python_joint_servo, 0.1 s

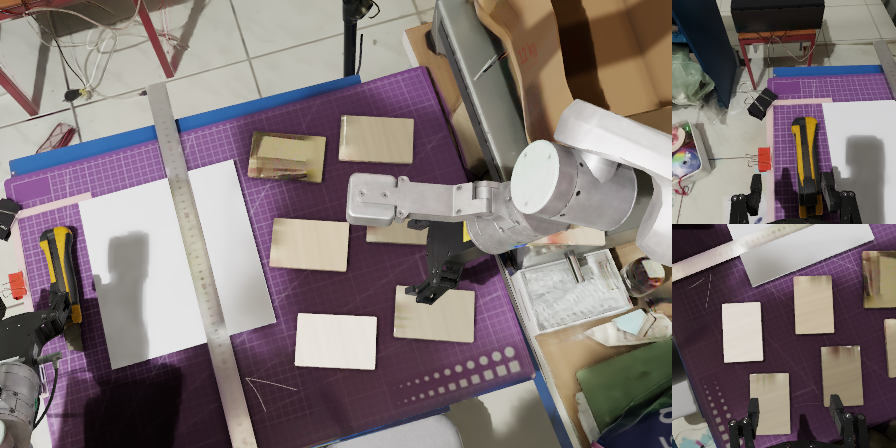R joints 93 64 -97 -119 58 56 34, 355 -142 157, 11 38 -92, 95 -30 0, 69. L joints 13 16 -12 -130 -27 68 9, 424 308 89, 77 4 -64, 4 -100 -1, 58. Camera 164 -1 961, 29 -7 -95, -24 -97 0
right.servo_j([1.626, 1.125, -1.699, -2.075, 1.018, 0.970, 0.597])
right.gripper.move(0.069)
left.servo_j([0.231, 0.285, -0.217, -2.261, -0.479, 1.185, 0.152])
left.gripper.move(0.058)

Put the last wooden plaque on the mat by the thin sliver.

right.servo_j([1.639, 1.125, -1.693, -2.073, 1.022, 0.979, 0.604])
right.gripper.move(0.070)
left.gripper.move(0.059)
